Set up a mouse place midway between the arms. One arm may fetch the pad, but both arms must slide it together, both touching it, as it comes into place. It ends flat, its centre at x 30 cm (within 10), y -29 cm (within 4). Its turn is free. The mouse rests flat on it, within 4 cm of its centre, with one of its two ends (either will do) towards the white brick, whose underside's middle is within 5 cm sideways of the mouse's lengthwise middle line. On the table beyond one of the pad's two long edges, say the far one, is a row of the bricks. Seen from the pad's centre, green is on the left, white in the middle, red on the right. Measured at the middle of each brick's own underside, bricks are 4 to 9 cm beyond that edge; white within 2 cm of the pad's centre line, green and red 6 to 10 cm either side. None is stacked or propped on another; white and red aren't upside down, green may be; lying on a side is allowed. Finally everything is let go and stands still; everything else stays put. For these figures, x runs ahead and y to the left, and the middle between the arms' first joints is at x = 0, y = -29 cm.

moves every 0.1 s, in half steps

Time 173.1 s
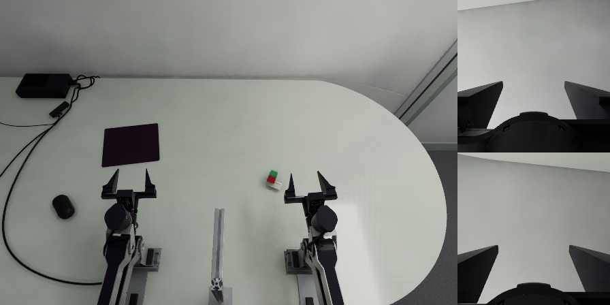C558 R568701358495503600400508495088 L422699361493500600401486493088

R495506504490504503500 L481510494491496494500
R492514509478508504500 L459520489481490492500
R481518512469506509500 L431522485476480488500
R480520513464508509500 L418522482475476487500
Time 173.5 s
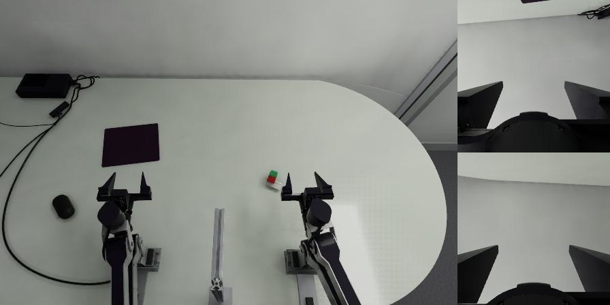C558 R566704359500518598400503500088 L417703360493513599401492494088

R481518514463508508493 L409528479471472485500
R481518514465510507493 L406534478468470484500
R484518515465510507494 L407536477468472484500
R481518514462508506500 L413538478467474483500
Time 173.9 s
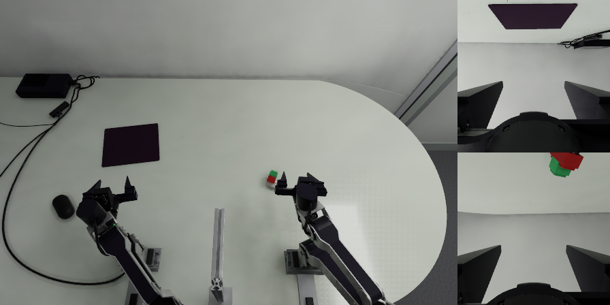C558 R562709362504543590400497506080 L403708356482532593402498482088

R482516516463512508495 L415540477466474481500
R482514516465512507500 L422538476466478481500
R481516514465510507500 L423538478466480478500
R481516514465510507500 L426538478467480480500
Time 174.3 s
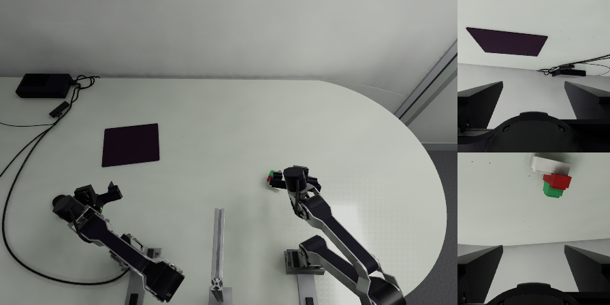C558 R559713364508565576401495515076 L388714352475553581405503469088

R479516516466510508495 L427540480467482480500
R479516516464510509495 L429540479467482480500
R480518517463510508494 L429540479467482480500
R483516518466512508500 L431540479467484480500
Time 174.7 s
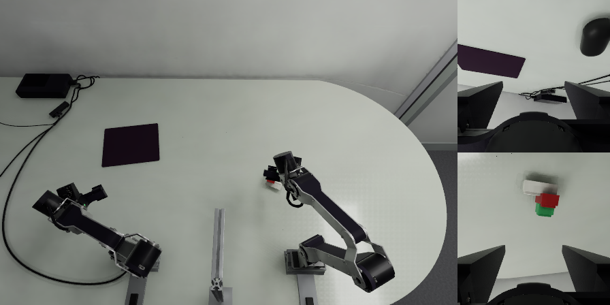C558 R554718366508582557403494523070 L375720348474571565410506457088

R483516518464512509500 L431540479467484480500
R483516518464512509500 L431538479468484481500
R484516519466512508495 L431538479468486481500
R483518518466512508495 L433538481468486481500
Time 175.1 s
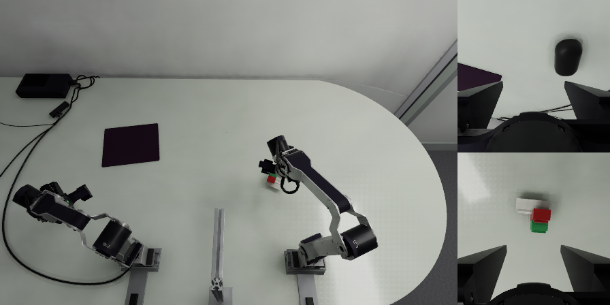C558 R551722368506594534405495531066 L362727344477586546416506447088

R483518518463512508495 L433540481468486481500
R485518516466512508500 L437538483471486482500
R492510516481508504500 L458528487480490487500
R494514512485508504500 L464524489484492489500
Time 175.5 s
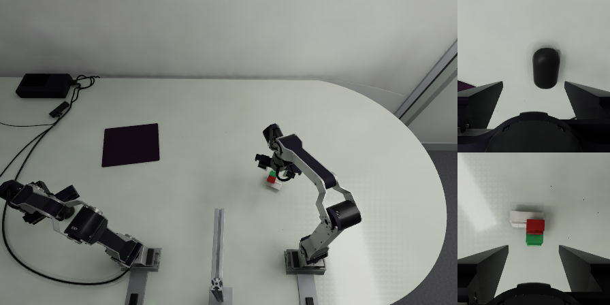C558 R548726370503599515407497537062 L352732341482594530420505440088

R493522508484508505500 L468522487483492490500
R496526508482506503500 L464520489484492492500
R498522507487506502500 L473518491486494491500
R498512507492506503500 L481514492490496493500
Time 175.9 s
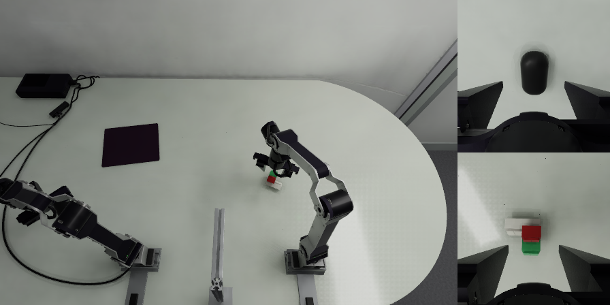C558 R546730371501600505408499540062 L347734340486597521423503436088

R501510504 L485512494492496496500
R502512503 L485512494492496496500
R502516503 L485510494492496496500
R502516503498502501500 L485510494492496496500
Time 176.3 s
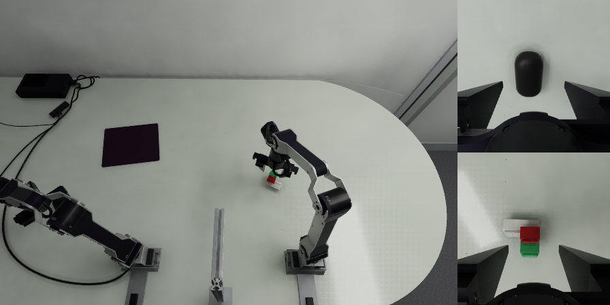C558 R546732371501600504408499540062 L344736339488598517424502435088

R503518500 L486510491492496496500
R504516502 L487510492492496496500
R504510502 L494508495495496496500
R502506503 L498506497
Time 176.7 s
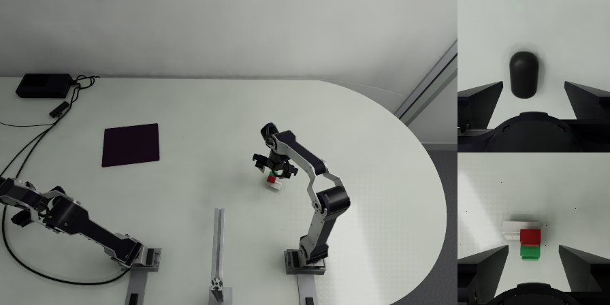C558 R546734371501600503409499540062 L342737338489598514426501433088

R501502502 L500504497
L500504497
L500502497
L500502497
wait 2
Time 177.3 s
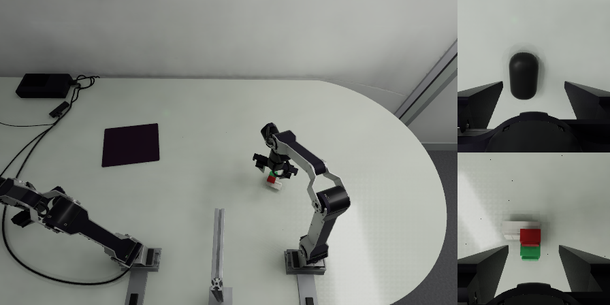C558 R546734371501600503409499541062 L342737338490599513426501433088

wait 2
R506516501 L501512514
R510532503 L502522529
R510542500 L504534542
R509544498 L507542545
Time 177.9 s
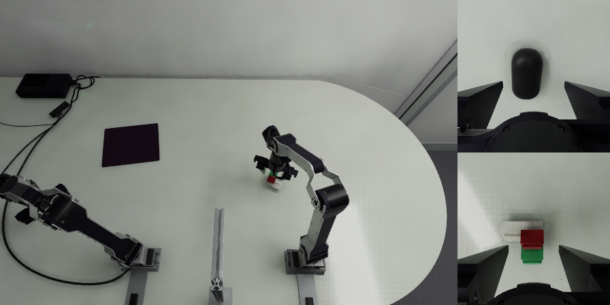C558 R548739372500600504409498542062 L341741343489598513427501431088

R506538498 L505548536
R503534498 L504552525
R500528497 L502554513
R500526497 L502554509
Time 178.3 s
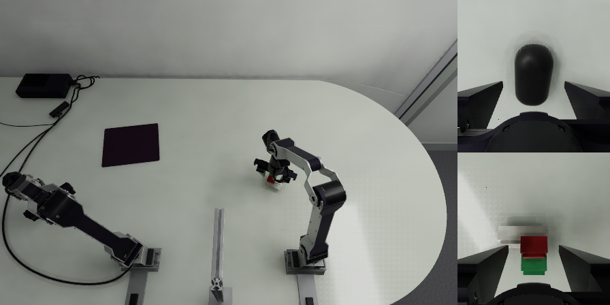C558 R548745372500600504409499542062 L341748347489598514427501432088

R499516498499500498460 L502546506
R500506500499500498460 L502536506
R500500500499500498467 L502520503500502500460
R500500500500498500484 L502510503500502500460
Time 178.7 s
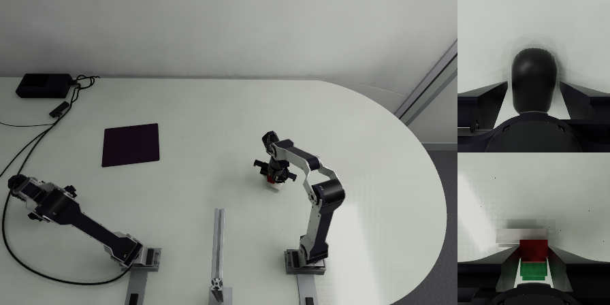C558 R548747372501600503409499542031 L341755347489599513427501432067

R500500500500498500484 L504504502500502500468
R500500500500500500484 L502502503500502500483
L502502503500502500483
L502502503500502500483
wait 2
R500486500
